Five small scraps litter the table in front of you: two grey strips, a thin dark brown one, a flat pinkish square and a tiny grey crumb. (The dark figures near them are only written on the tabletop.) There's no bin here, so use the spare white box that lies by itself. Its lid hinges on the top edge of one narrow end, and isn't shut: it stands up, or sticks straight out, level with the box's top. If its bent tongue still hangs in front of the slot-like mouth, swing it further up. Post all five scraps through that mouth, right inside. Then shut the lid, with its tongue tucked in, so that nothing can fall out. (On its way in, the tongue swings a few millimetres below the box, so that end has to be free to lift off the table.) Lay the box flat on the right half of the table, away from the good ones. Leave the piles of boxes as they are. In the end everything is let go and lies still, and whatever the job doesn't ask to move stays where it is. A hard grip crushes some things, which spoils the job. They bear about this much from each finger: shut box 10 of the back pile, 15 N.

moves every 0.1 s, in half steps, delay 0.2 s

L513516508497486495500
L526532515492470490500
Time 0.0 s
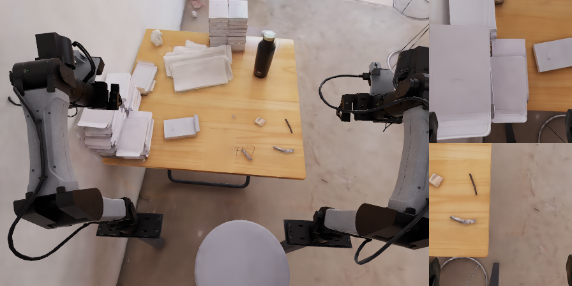C562 R596641350501588547600501497098 L419641358500588548600501499098

L534542523490456488500
L533544529490448486500
L529544528490444486500
L527544527490440486500
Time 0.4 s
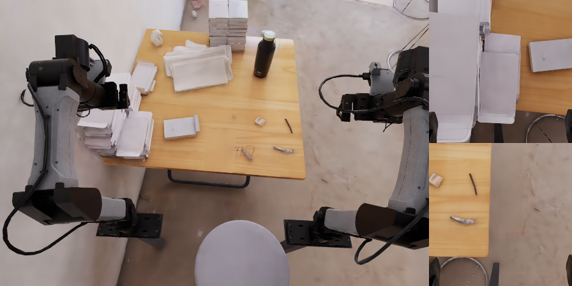C562 R596641350501588547600501497098 L423646359500590544600497507098

L530544526490440486500
L529544528490440486500
L531542528492440486500
L533544529492442486500
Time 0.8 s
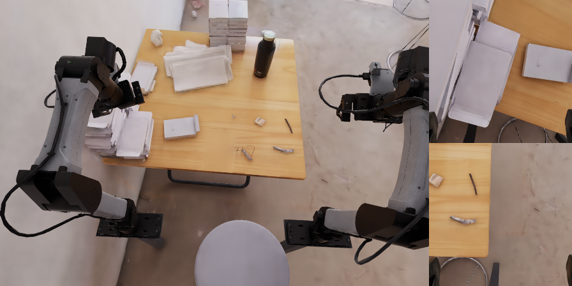C562 R596641350501588547600501497098 L430655363496594534593491536098

L533544529492442486500
L533544529490442486500
L535544529492442486500
L539540532494444487500
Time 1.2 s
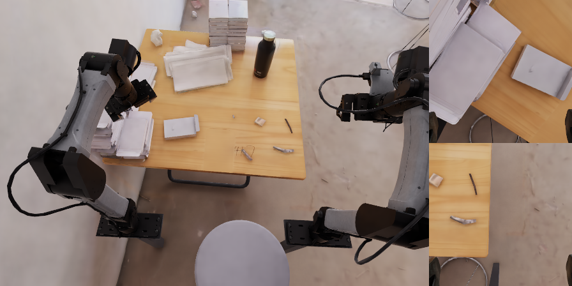C562 R596641350501588547600501497098 L436663367494597525579489560098

L541534534496444487500
L542532536497444485500
L546528539497444483500
L550526540499444482500
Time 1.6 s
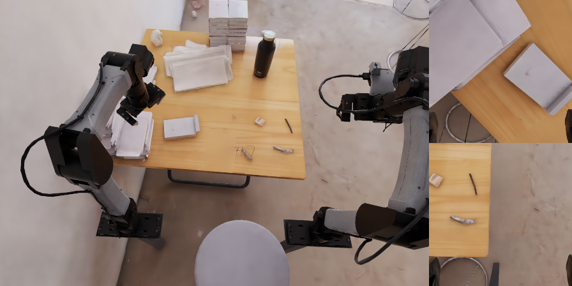C562 R596641350501588547600501497098 L442673370493599514560493580098

L552528540497446481500
L552528540497446481500
L554530540497446481500
L554530538497446481500
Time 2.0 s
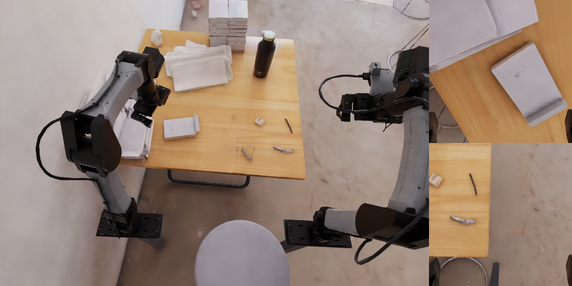C562 R596641350501588547600501497098 L447680373496600507538495592098

L554532538495446481500
L554532536495446481500
L554540536495450483500
L553544532495454483500
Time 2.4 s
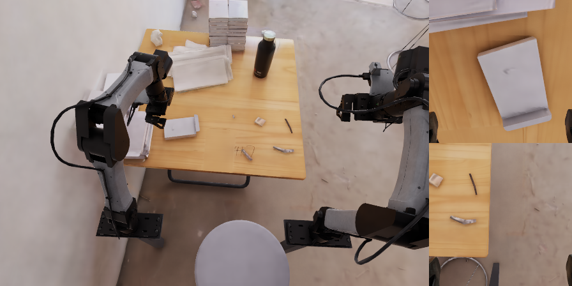C562 R596641350501588547600501497098 L453687377501600501512499599098

L540528526498466487500
L531528518500480490500
L528528513503490494500
L525538507
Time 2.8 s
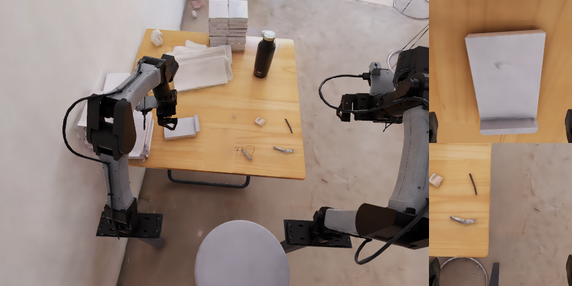C562 R596641350501588547600501497098 L459696381507600498488503599098

L521544498
L517540497
L513532498
L514526499
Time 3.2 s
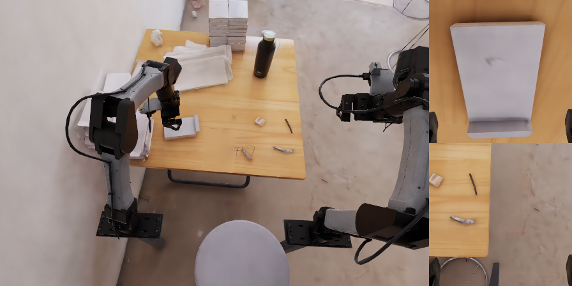C562 R596641350501588547600501497098 L461700383509600501485501599098

L514526499
L514526499
L515528497
L513522498
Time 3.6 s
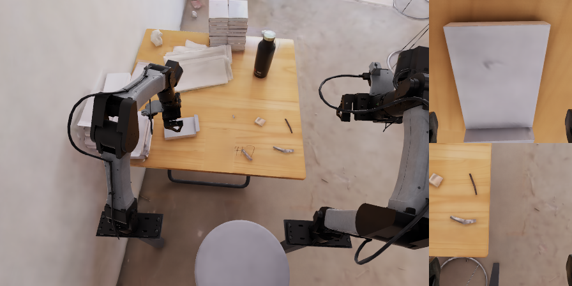C562 R596641350501588547600501497098 L462703383509600501484501599098

L511516498
L511512498
L511510498
L511510498
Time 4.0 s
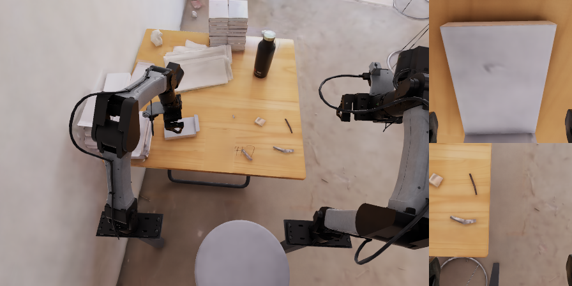C562 R596641350501588547600501497098 L462705383509600500484501599098

L509508498
L504506499
hold
hold
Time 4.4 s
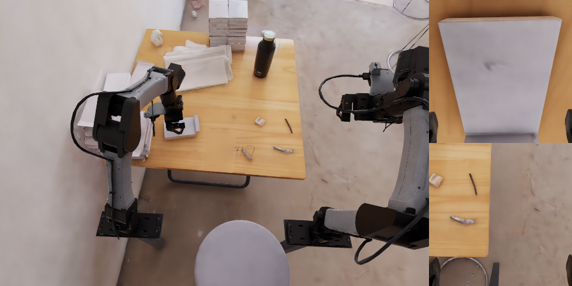C562 R596641350501588547600501497098 L463707383509600499485502599098

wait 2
L516508503
L530516505500502498500
L526514505
L515510505
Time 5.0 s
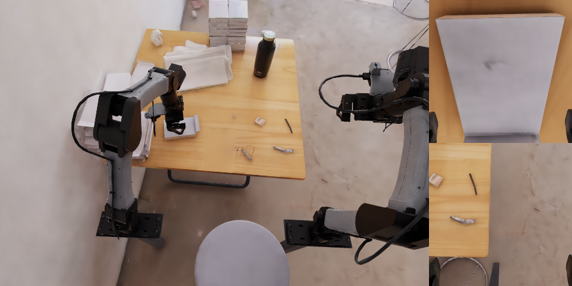C562 R596641350501588547600501497098 L464707383509600499485502599098

L503506507
L501512506
L498518500
L498522500
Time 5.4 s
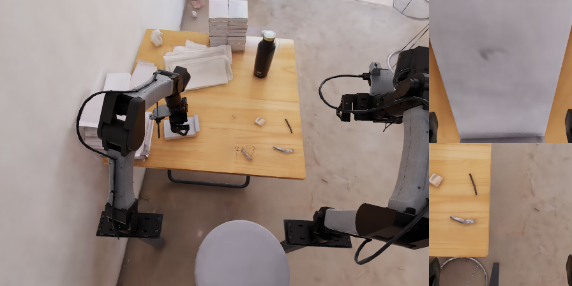C562 R596641350501588547600501497098 L467710383510599500486502599098

L498520498
L498518500
L498512500
L498512500
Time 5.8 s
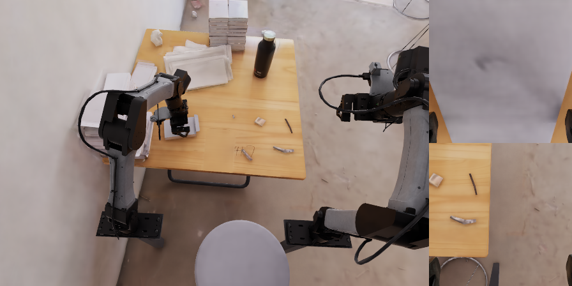C562 R596641350501588547600501497098 L467714383510599500486502599098

L498514500
L498516500
L498512498
L498506498
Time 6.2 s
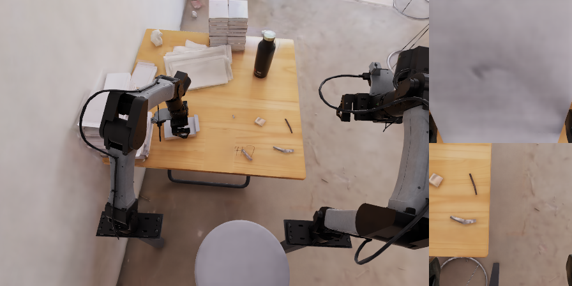C562 R596641350501588547600501497098 L467716383510599500486502599098

hold
hold
hold
R495522503506484503494 L498500502500500500495
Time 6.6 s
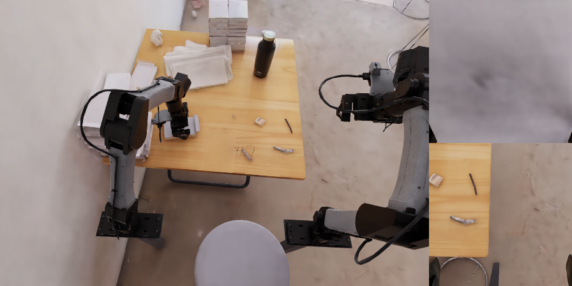C562 R596641350501588547600501497098 L467718383510600499486502599098

R491546506509470506494 L500500502500500500495
R482560507512454510490 L500500502500500500495
R475558505516444511493 L500500502500500500495
R470554509520438512490 L500498502500500500495
R466552508522436512493 L500498502500500500495
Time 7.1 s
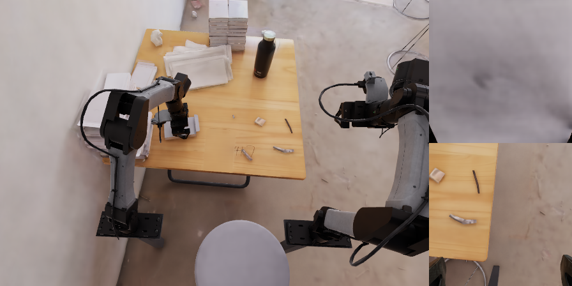C562 R597650352493587548600505507088 L467718383510600499486502599092

R466546508523438510490 L511472494498508491495
R466540508523442510493 L523444488497518481500
R470528509521450508500 L528432489498520477500
R472536511523450510493 L535426500504526468500
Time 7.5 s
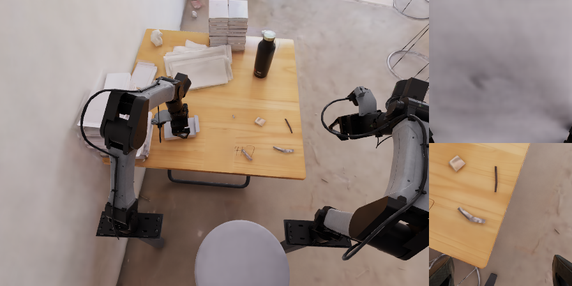C562 R595662352474583549594510532075 L467717382511599497487505599087

R475548514522446512493 L535424507507532463500
R475558514522442514490 L538424503506536458500
R473558513524440513493 L538426503506538454500
R473556513528440513490 L538430503507538452500
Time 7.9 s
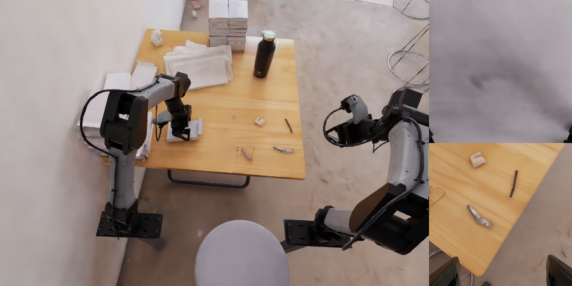C562 R592670353459578547584513552065 L472714378522597488500513599087

R473554513530440514492 L539436499507538452500
R475554514530440514490 L539444497505538452500
R477554514532442512493 L540450495502538454500
R479554514532442514490 L540458495502538454500
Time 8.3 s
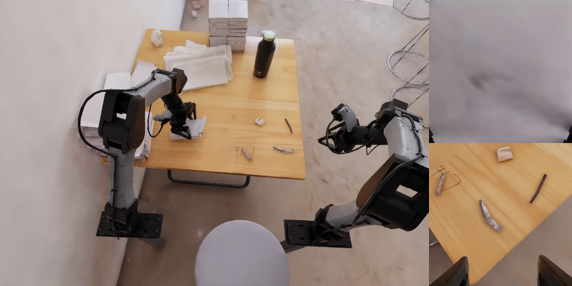C562 R590682355442572537566515573052 L477707375539590480519513597087

R479554514532444514493 L540464493502538454500
R478552518534444514491 L538462493503538452500
R479542525539448511493 L538460495503536452500
R485520526535462507500 L528466503507526463500
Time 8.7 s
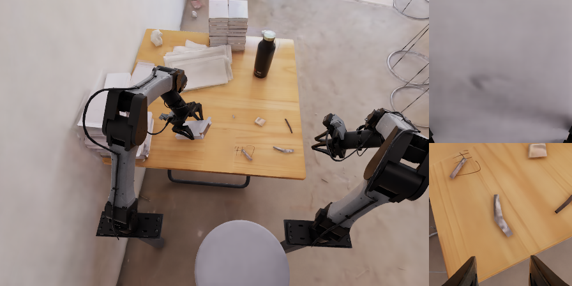C562 R587693355429565525545516588041 L482703372550581469537512592087

R477516524530476503500 L518474511511516474500
R473512526524486502500 L510476512511508484500
R467518522515492505500 L504480511508504489500
R466522510505496507500 L502482511505502493500
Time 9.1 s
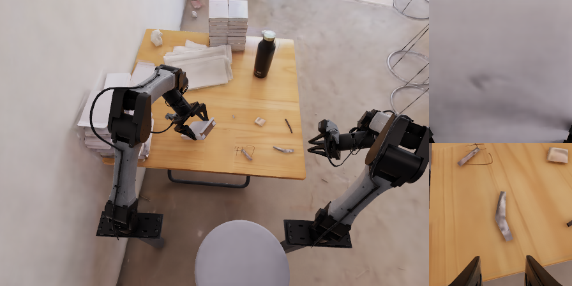C562 R585701357422560518526506596034 L486701370558571460551506586087

R469522504501498508500 L502482511505500493500
R471516503498500510500 L501486508503500494500
R473514503498500510500 L497492506
R475512504498500510500 L497494506
